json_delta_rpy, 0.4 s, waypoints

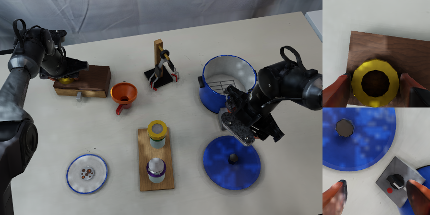R 278 -233 99, 10 3 -99, 87 48 10, 65. L 560 205 61, 29 -5 -95, -16 -99 1, 53. Camera -9 39 743, 50 -11 -86, -21 -98 0

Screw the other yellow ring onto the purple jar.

{"right": {"grip": 0.66}, "left": {"position": {"x": -10.7, "y": -4.7, "z": 25.3}, "rotation": {"roll": 0.1, "pitch": 0.0, "yaw": -1.5}, "grip": 0.38}}
